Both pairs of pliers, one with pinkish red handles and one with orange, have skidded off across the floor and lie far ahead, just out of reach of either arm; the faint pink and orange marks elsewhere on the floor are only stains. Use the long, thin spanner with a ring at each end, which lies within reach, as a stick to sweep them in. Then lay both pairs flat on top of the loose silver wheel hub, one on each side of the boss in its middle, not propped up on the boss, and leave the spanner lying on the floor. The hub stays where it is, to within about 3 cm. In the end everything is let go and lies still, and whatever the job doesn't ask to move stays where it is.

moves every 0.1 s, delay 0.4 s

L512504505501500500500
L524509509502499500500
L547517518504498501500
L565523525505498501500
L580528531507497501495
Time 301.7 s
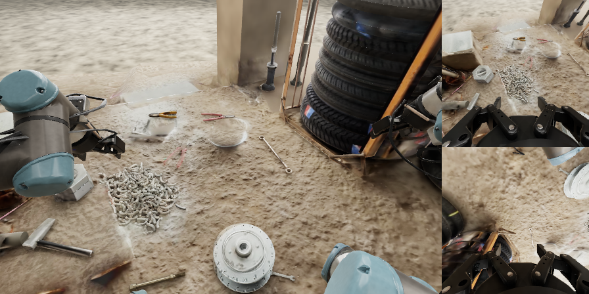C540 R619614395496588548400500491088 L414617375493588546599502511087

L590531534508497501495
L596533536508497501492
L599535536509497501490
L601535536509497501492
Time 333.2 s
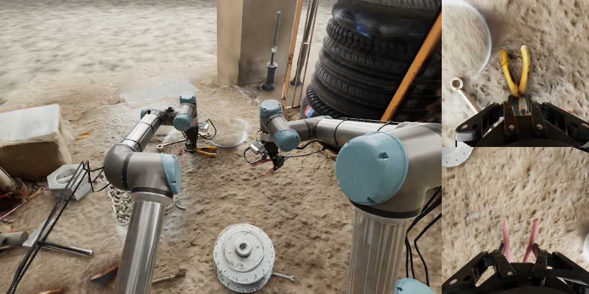C540 R550690438515598510444500583070 L459716495500600500477500403037

R469485397 L498499500
R469485397 L498499500
R469485397 L498499500
R469486398500498500490 L498499500
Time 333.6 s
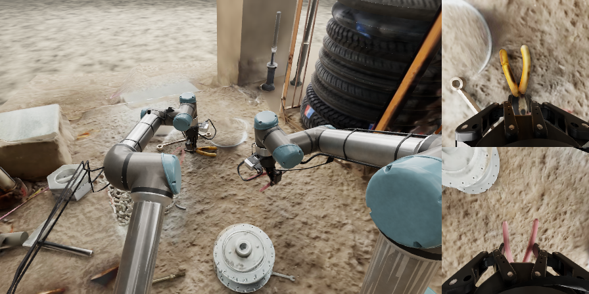C540 R541686411515598510443500582070 L459716495500600500477500403037

R469487398 L498499500
R469491398 L498499500
R470495398 L498499500
R470501398 L498499500
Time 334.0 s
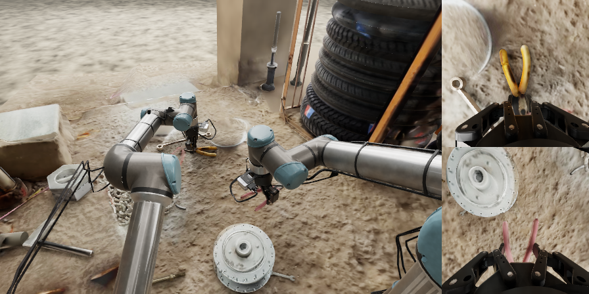C540 R534683389515598510442500582070 L459716495500600500477500403037

R471506399 L498499500
R473511405 L498499500
R475515412 L498499500
R480514428 L498499500
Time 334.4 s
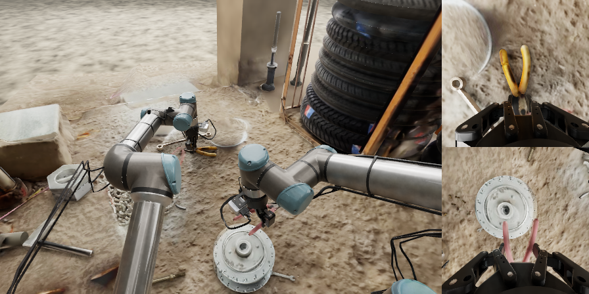C540 R525680362515598510441500581070 L459716495500600500477500403037

R484513443 L498499500
R490509462 L498499500
R494507477 L498499500
R497504487 L498499500
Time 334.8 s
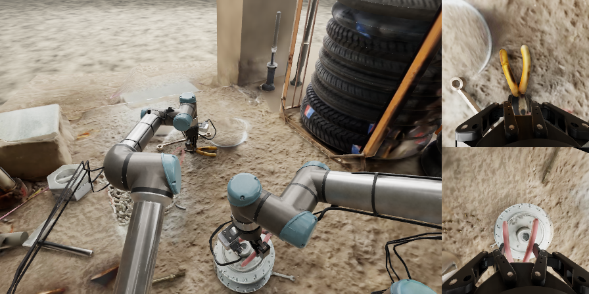C540 R518683339515598510441500581070 L459716495500600500477500403037

R499502494 L498499500
R500501497 L498499500
L498499500
L498499500
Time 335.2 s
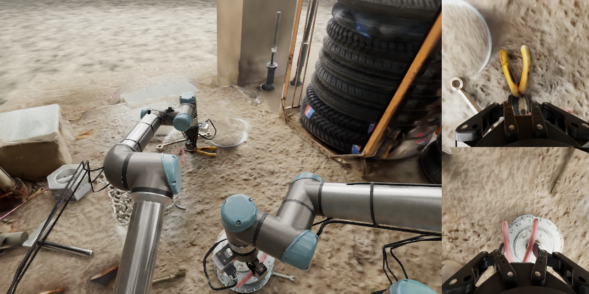C540 R516685331515598510441500581070 L459716495500600500477500403037

L498499500
R501508499 L498499500
R501515500 L498499500
R501519500 L498499500
R501522500 L498499500
R501521500 L498499500
R500520500 L498499500
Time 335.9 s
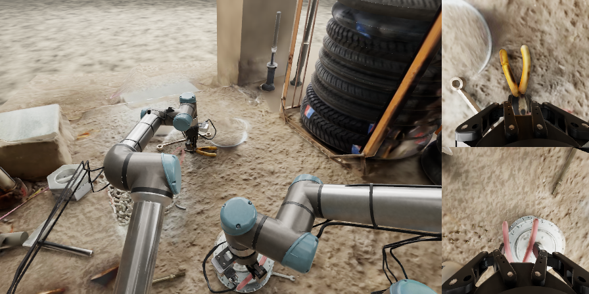C540 R516686330515598510441500581070 L459716495500600500477500403037

R500515500 L498499500
R500510500 L498499500
R500506500 L498499500
R500503500 L498499500
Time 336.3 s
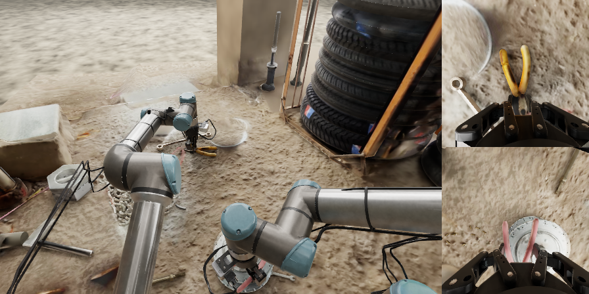C540 R516691330514598510441500581070 L459716495500600500477500403037

L498499500
L498499500
L498499500
L498499500
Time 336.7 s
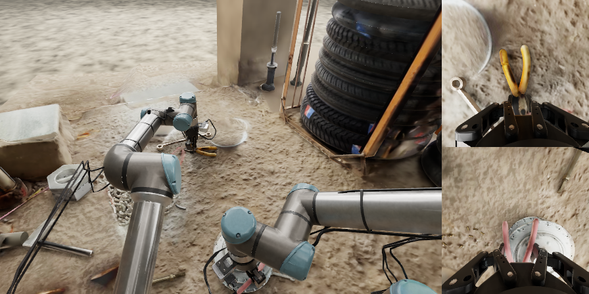C540 R516694330514598510441500581070 L459716495500600500477500403037

R500500500500499500515 L498487496
R500500500500499500515 L498475492
R500500500500499500515 L499458480500498500490
R500499500500499500515 L501443470500497500490
R500486500500500500515 L506442452500493500490
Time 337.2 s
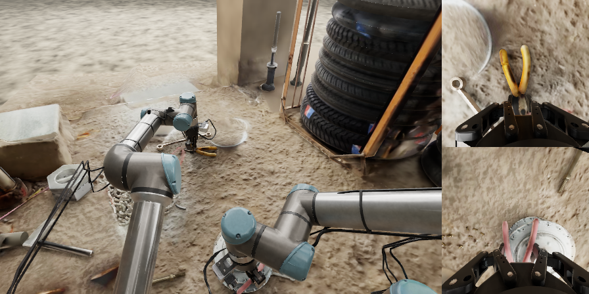C540 R516694330514598510441500581070 L459716495500600500477500403037

R500471500 L512446437500490500490
R505450503 L519455422501487500490
R509433507 L524463412501485500490
R528434519 L527469405501484500490
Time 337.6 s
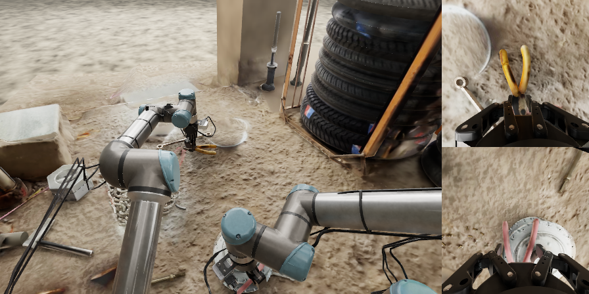C540 R516694330514598511441500580085 L459706490500600500478500402037

R545439530 L528473401501483500490
R563450541 L529475399501483500490
R576458549 L529476398501482500490
R584465553 L529477398500482500490
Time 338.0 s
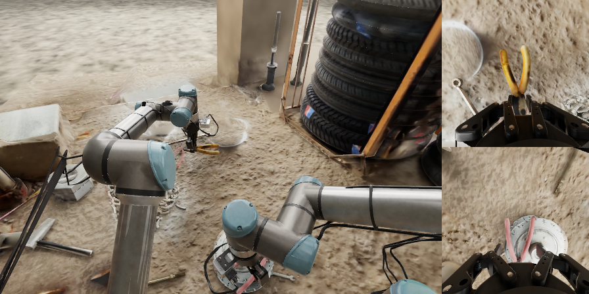C540 R518683331515598510441500580085 L464696471500600500489500401037

R589469555 L529477398500482500490
R591471556 L529477398500482500490
R592472556 L529477398501482500490
R592472556 L529477398501482499490
